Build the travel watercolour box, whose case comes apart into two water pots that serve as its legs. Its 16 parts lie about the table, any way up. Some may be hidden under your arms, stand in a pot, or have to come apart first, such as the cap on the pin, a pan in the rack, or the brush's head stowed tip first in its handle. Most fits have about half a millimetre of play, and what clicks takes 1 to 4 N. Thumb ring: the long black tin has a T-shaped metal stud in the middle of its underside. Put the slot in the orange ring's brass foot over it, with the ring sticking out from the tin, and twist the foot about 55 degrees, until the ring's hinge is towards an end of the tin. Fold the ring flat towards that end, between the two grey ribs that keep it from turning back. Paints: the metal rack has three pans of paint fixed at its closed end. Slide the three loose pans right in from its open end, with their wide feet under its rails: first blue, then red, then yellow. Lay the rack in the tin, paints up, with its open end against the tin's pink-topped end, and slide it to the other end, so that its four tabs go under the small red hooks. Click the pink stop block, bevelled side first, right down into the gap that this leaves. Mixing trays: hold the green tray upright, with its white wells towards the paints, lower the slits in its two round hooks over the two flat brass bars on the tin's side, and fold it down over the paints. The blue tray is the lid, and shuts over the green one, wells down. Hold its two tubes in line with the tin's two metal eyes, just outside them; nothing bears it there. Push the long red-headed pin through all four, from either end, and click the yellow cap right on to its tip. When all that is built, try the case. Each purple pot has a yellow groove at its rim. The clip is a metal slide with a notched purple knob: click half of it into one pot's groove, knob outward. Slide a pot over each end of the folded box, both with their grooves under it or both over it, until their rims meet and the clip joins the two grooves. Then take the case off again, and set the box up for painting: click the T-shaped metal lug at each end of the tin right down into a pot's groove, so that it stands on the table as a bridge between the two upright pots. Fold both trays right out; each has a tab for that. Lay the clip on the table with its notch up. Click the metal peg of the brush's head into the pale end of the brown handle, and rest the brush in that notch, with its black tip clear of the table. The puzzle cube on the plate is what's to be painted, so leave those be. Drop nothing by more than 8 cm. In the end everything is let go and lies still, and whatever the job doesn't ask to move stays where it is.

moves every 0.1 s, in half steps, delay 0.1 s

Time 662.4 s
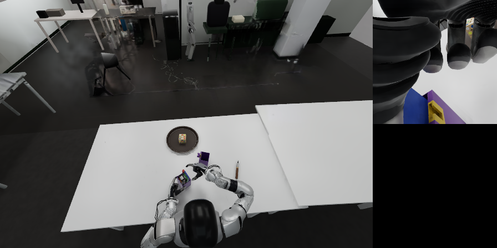C550 R505729342436572473542503409078e575710310 L488751335579525556443499582069e451736258

R547478541502522472500
R545486547500526469500
R547496550499530467500
R543504550498530465500
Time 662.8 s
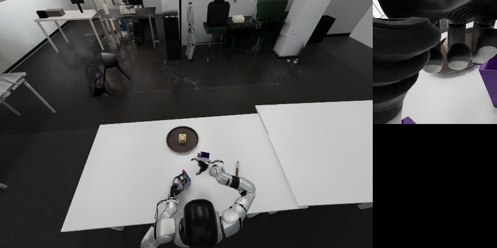C550 R512724350446582483530500405081e574702312 L488751335579525556443499582069e451736258

R542506553500530464500
R540510554500532464500
R540514554502532463500
R540516554502534463500
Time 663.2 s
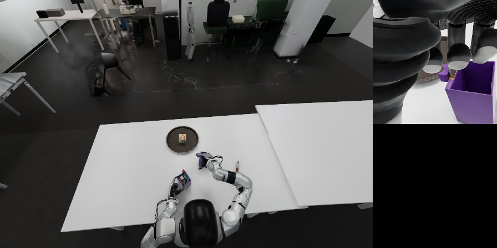C550 R518725358461592490513495401081e569696316 L488751335579525556443499582069e451736258

R542518557504534462500
R544522557504534462500
R543522555505534464500
R535514539505524475500
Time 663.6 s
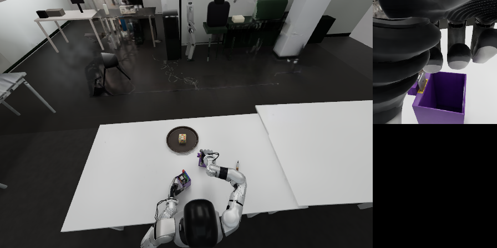C550 R523728367480598496494495400081e561693320 L488751335579525556443499582069e451736258

R530514534505520479500
R524514530504516480500
R520514530505514482500
R521508525505512484500
